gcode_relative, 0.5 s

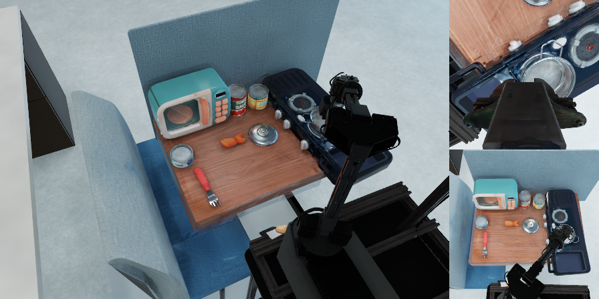R 271 -172 118, 17 -6 -98, 91 -37 18, 26. Camera -198 291 752, 58 -20 -78, -34 -94 0

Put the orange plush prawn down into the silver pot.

G91 G1 X21.8 Y54.2 Z-7.3 A1.0 B2.4 C5.6 S34.1
